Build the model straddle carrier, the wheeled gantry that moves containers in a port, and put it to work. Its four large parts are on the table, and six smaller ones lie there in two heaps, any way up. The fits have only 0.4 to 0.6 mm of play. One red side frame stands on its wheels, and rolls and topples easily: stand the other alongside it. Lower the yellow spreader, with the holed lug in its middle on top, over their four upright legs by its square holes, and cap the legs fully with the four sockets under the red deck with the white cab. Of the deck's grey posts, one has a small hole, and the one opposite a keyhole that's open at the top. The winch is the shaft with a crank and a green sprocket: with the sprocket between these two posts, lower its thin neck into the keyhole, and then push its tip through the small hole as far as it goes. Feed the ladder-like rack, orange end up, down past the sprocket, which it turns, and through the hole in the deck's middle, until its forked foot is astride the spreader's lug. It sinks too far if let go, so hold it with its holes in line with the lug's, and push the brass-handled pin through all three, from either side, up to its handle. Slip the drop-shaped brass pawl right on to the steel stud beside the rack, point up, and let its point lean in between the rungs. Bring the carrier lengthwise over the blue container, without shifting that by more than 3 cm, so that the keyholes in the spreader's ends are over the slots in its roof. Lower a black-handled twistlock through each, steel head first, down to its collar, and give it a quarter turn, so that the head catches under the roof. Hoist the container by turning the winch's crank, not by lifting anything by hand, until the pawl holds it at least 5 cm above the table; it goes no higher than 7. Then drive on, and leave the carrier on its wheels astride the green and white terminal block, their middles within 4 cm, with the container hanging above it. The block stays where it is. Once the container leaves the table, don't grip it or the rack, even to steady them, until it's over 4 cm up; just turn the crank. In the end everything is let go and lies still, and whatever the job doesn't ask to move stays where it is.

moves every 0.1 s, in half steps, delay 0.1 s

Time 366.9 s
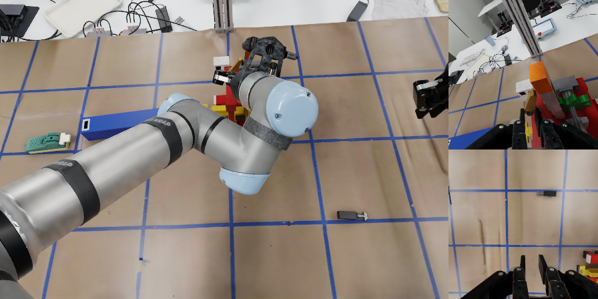C566 R593629323500600500400500498024 L495643362469563571590543501030

L510480478
L517466464
L521450450
L520450448
L519452449
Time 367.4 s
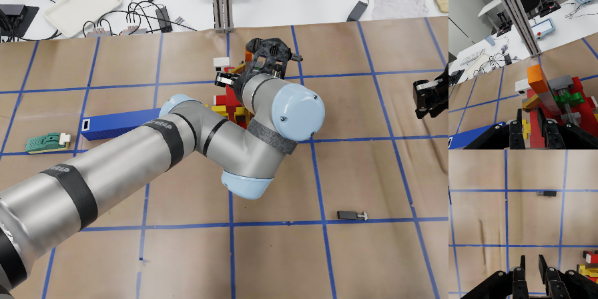C566 R593629323500600500400500498024 L497640357469563571590543501027

L513464462
L510474474
L505484485
L502490492
L500492496
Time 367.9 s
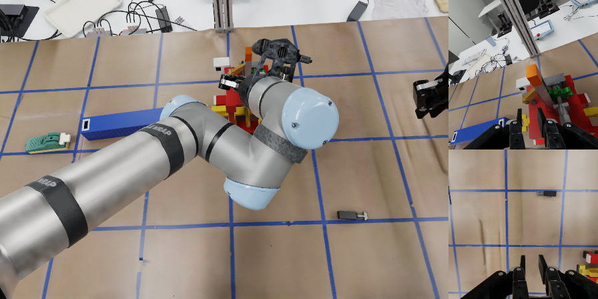C566 R593629323500600500400500498024 L499636353469563571590543501027

L500494496
L499494497
L501496498
hold
hold
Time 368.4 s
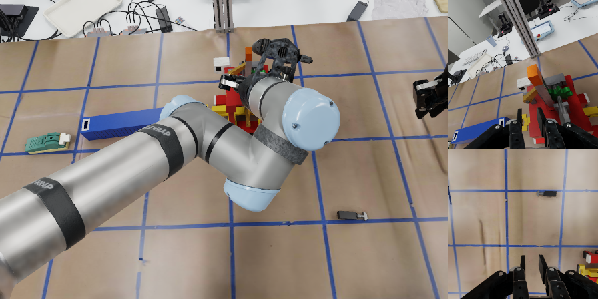C566 R593629323500600500400500498024 L499635353469563571590543501027

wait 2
L500494482497498496500
L499488464495496491500
L496486438485486471500
L491486421476476453500
L480494415467462434504
L470504417459452423500
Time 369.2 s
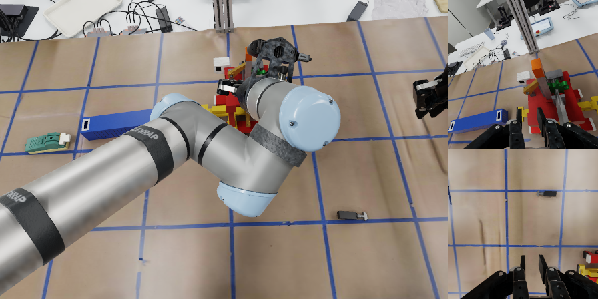C566 R593629323500600500400500498024 L499633345474571565595531505027

L459516428457440418500
L451528439455432417500
L443540457456422420500
L436548472456416424500
L432558490460410430500
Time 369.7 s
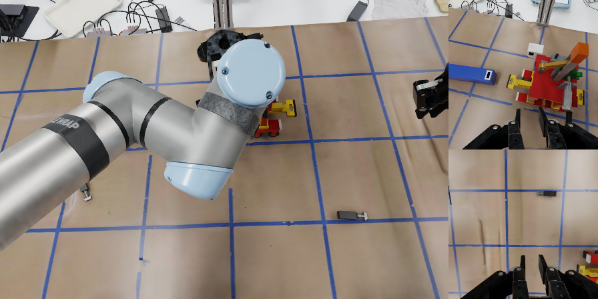C566 R593629323500600500400500498024 L492637336491591540594494535031

L430566503463406434500
L431574520464404436500
L432582532465402439500
L435586549462402440500
L441594560460402439500
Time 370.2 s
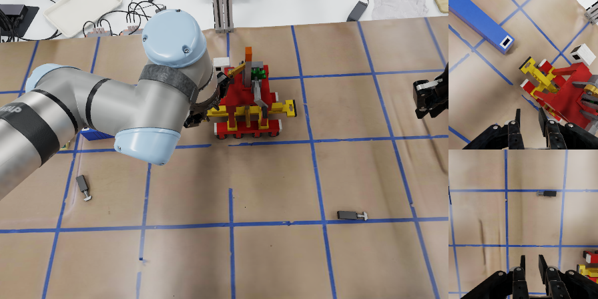C566 R593629323500600500400500498024 L481647338508597522560478577031

L450596578454406438500
L462598590449408439500
L479592601448420442500
L493586609448428447500
L504570599461450462500
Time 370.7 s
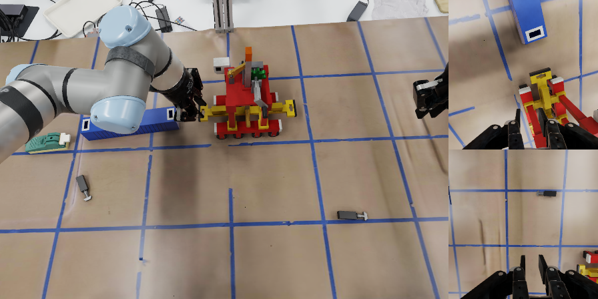C566 R593629323500600500400500498024 L476661351532594507512489599031

L513556586473468474500
L511538561484482486500
L509524537493490492500
L503514521497496496500
L501508512
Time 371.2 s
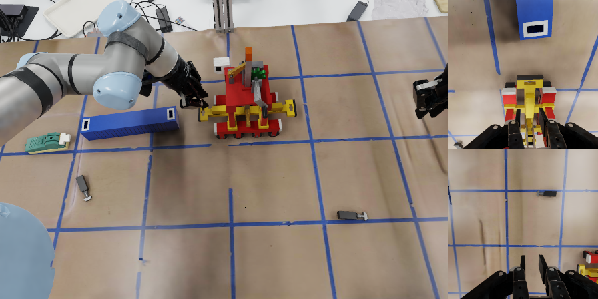C566 R593629323500600500400500498024 L477667361541591502498499600031

L499506506
L500504504
hold
hold
hold
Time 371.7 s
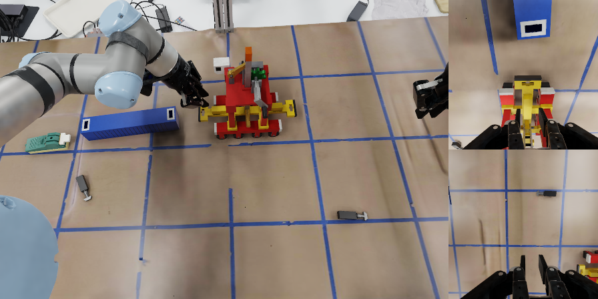C566 R593629323500600500400500498024 L477668362542591502498499600031

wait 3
L507514499
L513528500
L521544499
L528558498
L526558497
L525556499
L523550498
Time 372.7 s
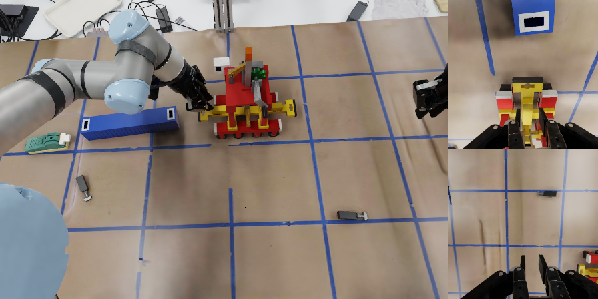C566 R593629323500600500400500498024 L480675362542591502498499600031

L521546499
L514534498
L510522498
L505514498
L504508497
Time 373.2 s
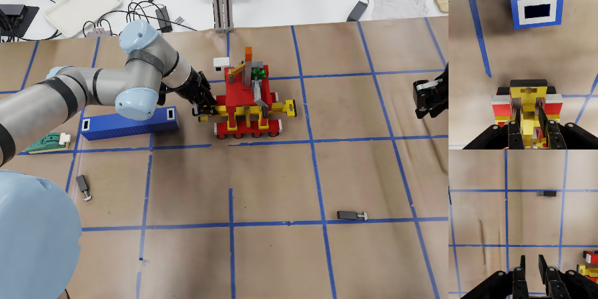C566 R593629323500600500400500498024 L483680362542591502498499600031

L502506496497500501469
L502504496498500499469
L502504496498500499469
hold
L500500500500500500476
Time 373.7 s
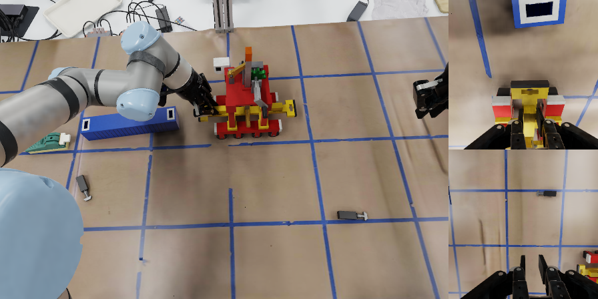C566 R593629323500600500400500498024 L483681362542591501498500600018

L500500500500500500481
L500500500500500500481
L500500500500500500481
L491496505500506500490
L481490511500514500490
L474490517500520500490
L469490523500524500490
L470492526500528500490
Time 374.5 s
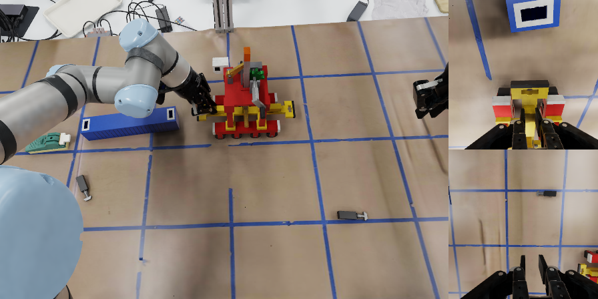C566 R593629323500600500400500498024 L481680363542591498503500600018

L471494528500528500490
L473496529500530500490
L472496531502530501490
L472496531502530501490
L471496533502530501490
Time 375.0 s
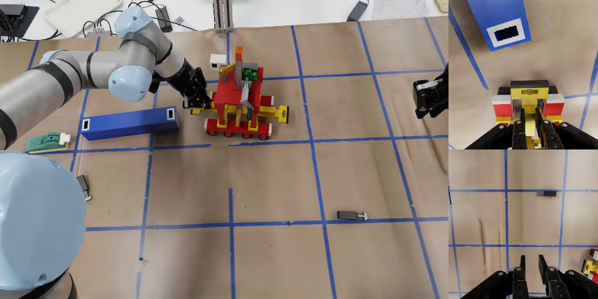C566 R593629323500600500400500498024 L477680366541591492518501598018

L464496534502526501490
L455498534500524500490
L450498525500510500490
L448498517500498500490
L451498506503486499490
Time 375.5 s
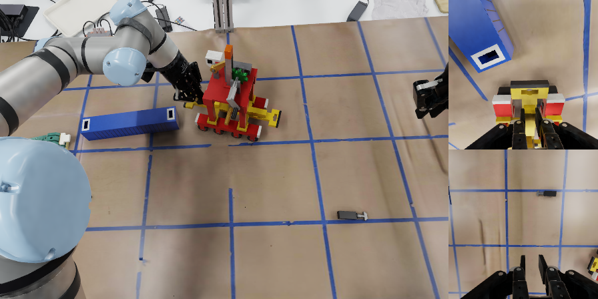C566 R593629323500600500400500498024 L471680371540591487529501596018

L454496498503478499490
L460494492503474499490
L463492489502472501490
L467492486502470501490
L467494485502470501490
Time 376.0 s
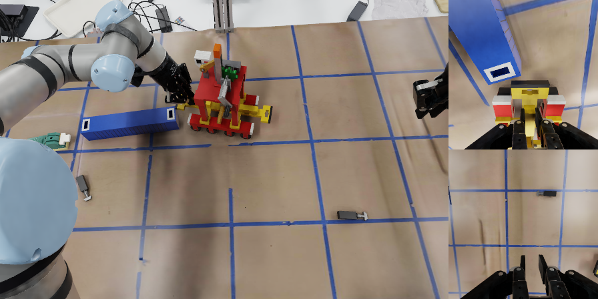C566 R593629323500600500400500498024 L465680369541591492517501599018

L470494484502472501490
L471494482502472501490
L479494488502480501490
L486494491503486499490
L491494496503492499490
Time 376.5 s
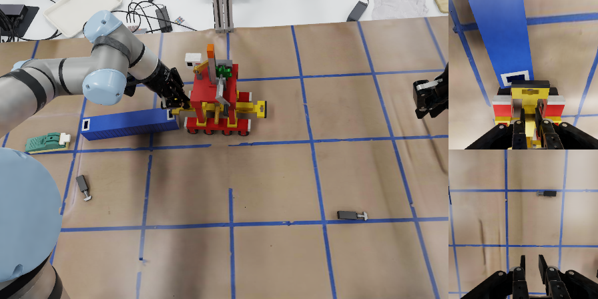C566 R593629323500600500400500498024 L461680367542591498504501600018

L494494499
L497494501
L496492503
L498492504
L498494504
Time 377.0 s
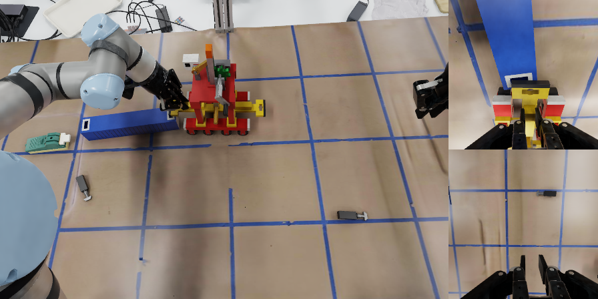C566 R593629323500600500400500498024 L461680366542591499502500600018

L499496502
hold
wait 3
L494504495498492499490
L488506488498486499490
L480506482498478499490
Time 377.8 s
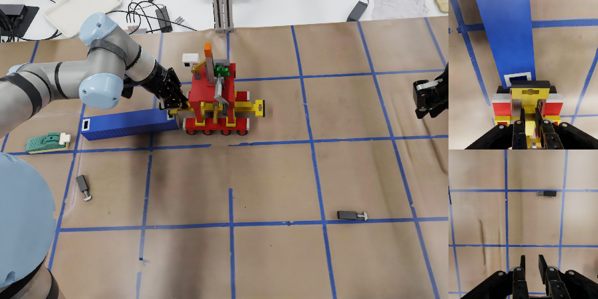C566 R593629323500600500400500498024 L460679366542591500501499600018

L473504478500474500490
L453504478499478502490
L434502480499484502490
L406502480499490502490
L383502480
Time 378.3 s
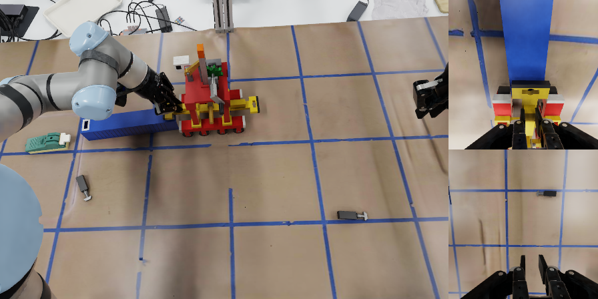C566 R593629323500600500400500498024 L454680364542591505490499599018

L365502481
L355502478
L351502478
L349502478
L349502478
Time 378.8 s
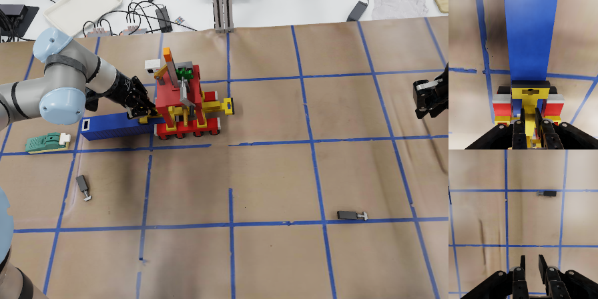C566 R593629323500600500400500498024 L433680361541591506489499599018

L349502478
L349502478
L347502477
L351504478
L357504479
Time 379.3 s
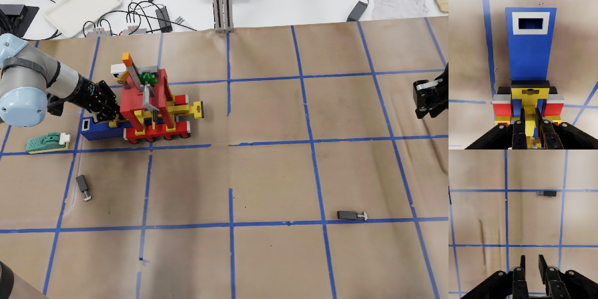C566 R593629323500600500400500498024 L410680359541591506489499599018

L380504483
L400504486
L434504491
L460504492
L478506494
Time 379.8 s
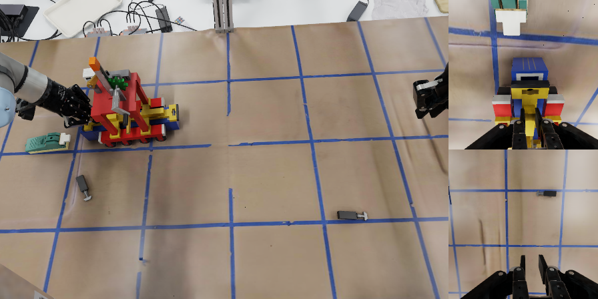C566 R593629323500600500400500498024 L395680357541591506489499599018

L490506498
L495506497
L499504497
L499504497
L499504497
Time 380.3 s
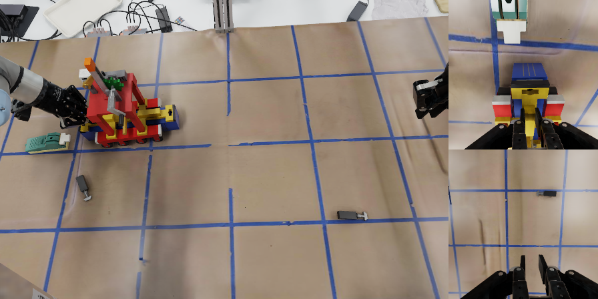C566 R593629323500600500400500498024 L393680356541591505489499599018

hold
hold
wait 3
L502498501500500500514
L502498501500500500514
L500498500500500500514
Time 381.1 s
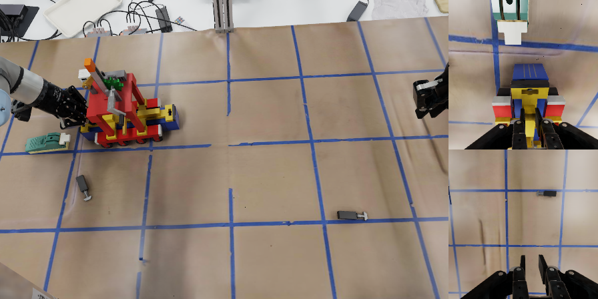C566 R593629323500600500400500498024 L393680356541591505489500599018

L500498500500500500514
L496486500500500500514
L488472501
L480452500
L470434499
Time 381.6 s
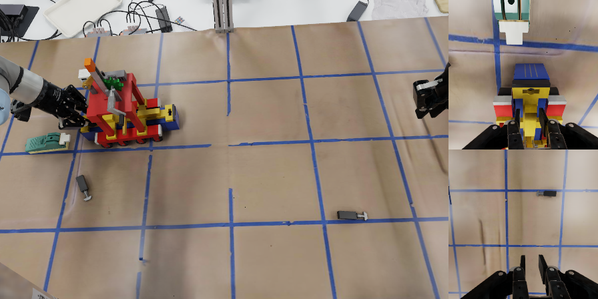C566 R593629323500600500400500498024 L393679356542591504489500599032

L468432498
L470434499
L478450501
L485466499
L491478500
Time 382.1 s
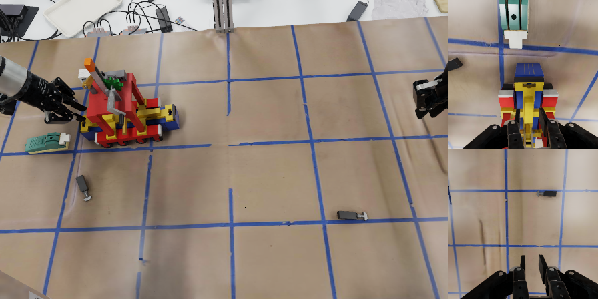C566 R593629323500600500400500498024 L389671356542591504489500599032

L495488502
L495492502
L496494503
L497494501
L497496501
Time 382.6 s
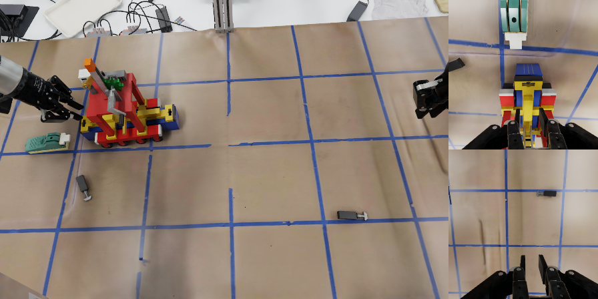C566 R593629323500600500400500498024 L388669356542591505489500599032

hold
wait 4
R494508493499486497500 L499488497493494501500
R488516488499474493500 L495474496488488503500
R473538468497450488512 L489464486472472507500
R460556453495430482512 L485458480458456513500
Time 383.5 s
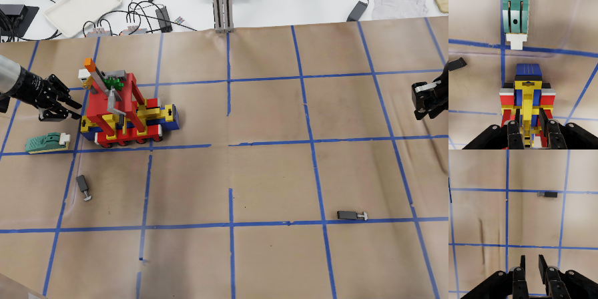C566 R592631322502600500400502491024 L388667355541591503486503599032

R446580432492412479512 L481466469447438519500
R435598417490400475512 L479474461441426523500
R425614405488392474507 L476490453437416526500
R421626396483390474500 L476504447438410528500
R418636393479388475500 L476520442437406530500
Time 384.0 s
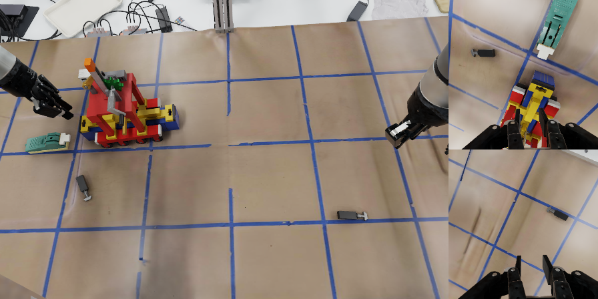C566 R582644311514599499417511445036 L384663350532594489451526583032

R417642390477388474500 L478530439439404531500
R421650390473388474500 L479540437437404530500
R425654392471388473500 L480548435437404530500
R438654402470396475500 L481556433434406528500
R448650414469404477500 L483560432430408527500
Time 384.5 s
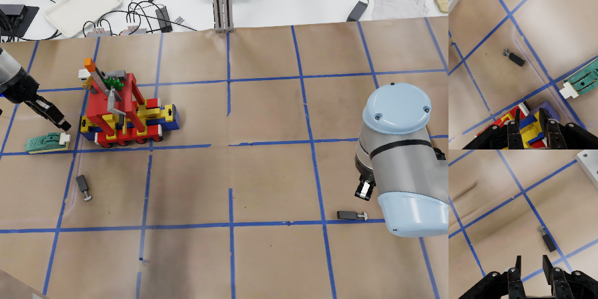C566 R570666296528596498463509408036 L381668341527593473415536538032

R466626435474426481500 L483564432425412527500
R482606454480446486500 L488566432421416527500
R491572472486468491500 L489568433414424528500
R497544483493482497500 L494568433409430530500
R500524491496490498500 L497566437410440531500
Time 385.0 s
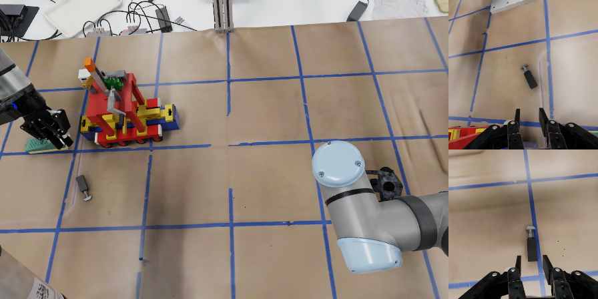C566 R566683288537593498494500400036 L379677331532581451405527484032

R500512496 L499564440413448530500
R499506497 L504560449431462525500
L507554457447472519500
L506540469465484512500
L505528480480492506500
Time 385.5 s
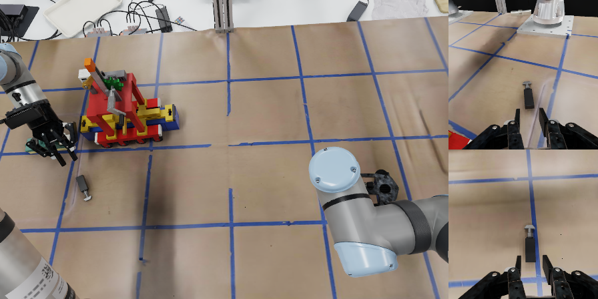C566 R566684287537593498496500400036 L379686323536563431410504457032

L503516488489496504500
L503510495495498502500
L502506496
L501504498
L501504498
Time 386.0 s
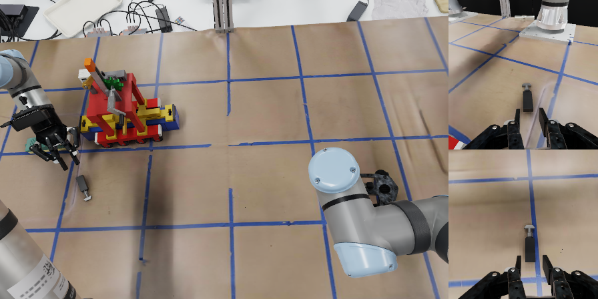C566 R566684287537593498497499400036 L379687322536561429411500455032

hold
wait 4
R508516502
R515532501
R521548499
R523558498
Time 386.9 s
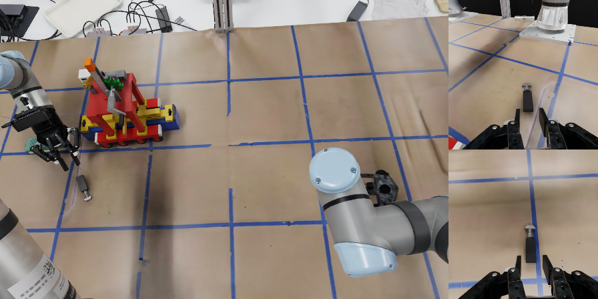C566 R567686287537593498496500400036 L380688322536560429411500455032

R523556498
R521552497
R520548496
R517544497
R512534497
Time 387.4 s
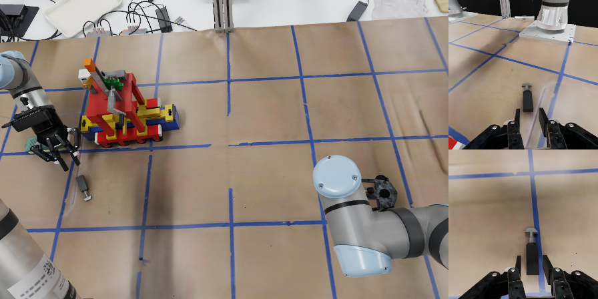C566 R570694287537593498496500400036 L380688322536560429411500455032

R508522497
R505514498
R504508497
R504506497502500501464
R502504496502500501464
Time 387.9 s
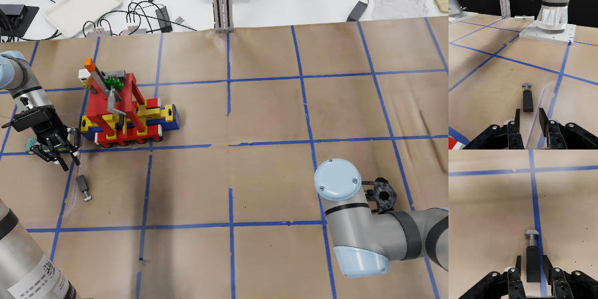C566 R571696287537593498496500400036 L380688322536560429411500455032

R501504498502500501464
hold
R500500500500500500472
R500500500500500500480
R500500500498500499480
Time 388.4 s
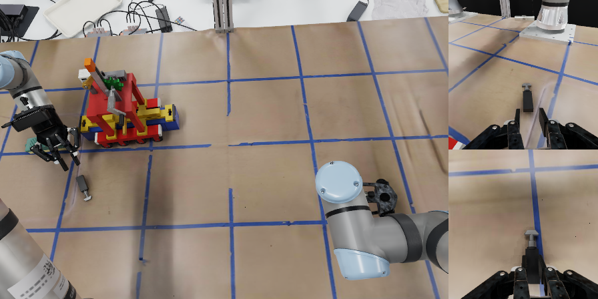C566 R571697287536593499496501400020 L380688322536560429411500455032

R500500500498500499480
R497486501
R495472502499500502490
R470452517499498515490
R444434535500498529490
R403426560497496543490
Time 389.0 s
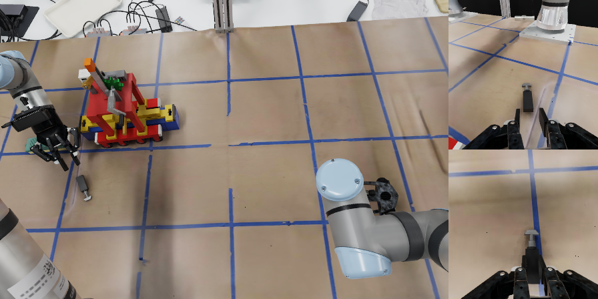C566 R570694288534594499497500400020 L380688322536560429411500455032

R371420581496496556490
R343422598496496560490
R325424610495496562490
R313430615495496562490
R308436617495496562490
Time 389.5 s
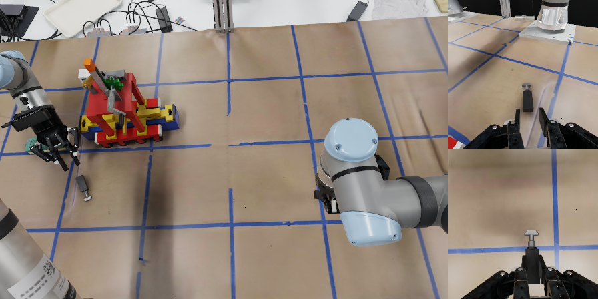C566 R549683301505600497499497400020 L380688322536560429411500455032

R305442618496496560490
R302444619496496560490
R302448621497496558490
R302450621497496558490
R302454621500496557490
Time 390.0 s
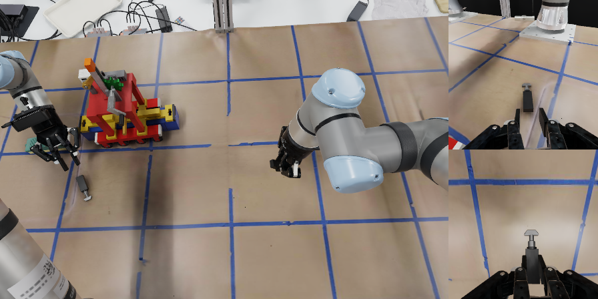C566 R519675319474596495502496400020 L380688322536560429411500455032

R302456621500496557490
R300460620500496557490
R299462622499496559490
R299466622499496559490
R299468622498496561490
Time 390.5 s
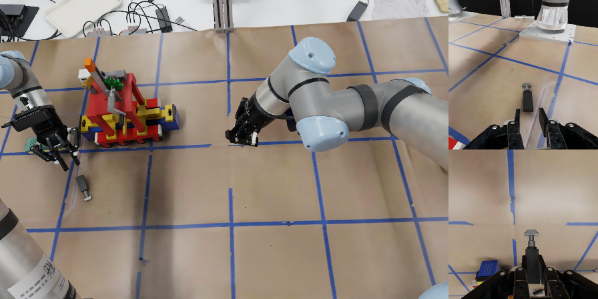C566 R490670337447584494506497400020 L380688322536560429411500455032

R301472623500496562490
R302476621499496564490
R317484611500496562490
R331492600500496562490
R368504577500498551490
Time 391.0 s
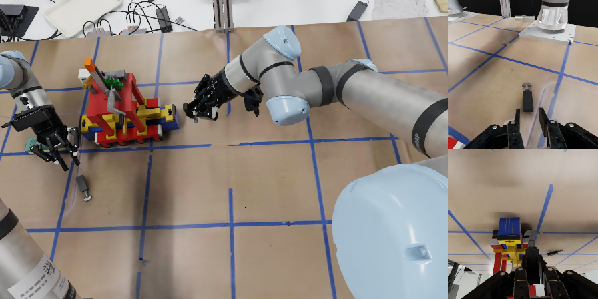C566 R461667356423563493508499400020 L380688322536560429411500455032

R399512559499498539490
R435512536500498524490
R459510521499498515490
R478504509501500507490
R489500506
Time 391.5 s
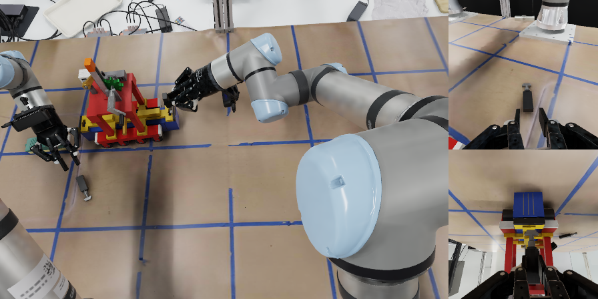C566 R449669363413549492509500400020 L380688322536560429411500455032

R493498501
R496498500
R496498500
hold
hold
